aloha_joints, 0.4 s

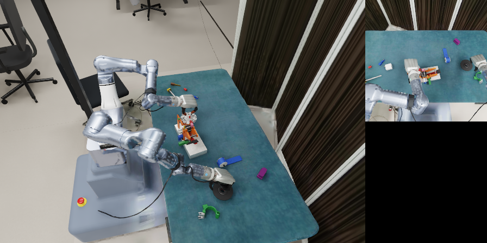R joints 59 -62 -4 -81 -25 29 -37, 482 -388 113, -19 13 -97, 98 13 -18, 60, tips -25 88 118, -39 137 135, -34 77 77, -48 82 64, -65 80 58. L joints -92 -101 -43 -91 -25 107 82, 431 74 176, 0 0 -100, 98 17 0, 31, tips -5 98 117, 12 121 146, 13 82 71, 32 78 72, 49 80 66. Camera 225 -829 1142, 12 65 -75, 98 -19 -1
[-1.601, -1.758, -0.757, -1.591, -0.432, 1.866, 1.434, 0.30, -0.005, 0.098, 0.117, 0.012, 0.121, 0.146, 0.013, 0.082, 0.071, 0.032, 0.078, 0.072, 0.049, 0.080, 0.066, 1.027, -1.078, -0.071, -1.422, -0.443, 0.515, -0.649, 0.57, -0.025, 0.088, 0.118, -0.039, 0.137, 0.135, -0.034, 0.077, 0.077, -0.048, 0.082, 0.064, -0.065, 0.080, 0.058]

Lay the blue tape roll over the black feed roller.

[-1.450, -1.629, -0.720, -1.899, -0.327, 1.806, 1.360, 0.42, -0.005, 0.096, 0.119, 0.012, 0.123, 0.147, 0.013, 0.082, 0.071, 0.032, 0.078, 0.072, 0.049, 0.080, 0.066, 1.189, -1.218, -0.135, -1.399, -0.246, 0.646, -0.756, 0.60, -0.025, 0.089, 0.118, -0.039, 0.136, 0.135, -0.034, 0.078, 0.077, -0.048, 0.082, 0.064, -0.065, 0.080, 0.058]
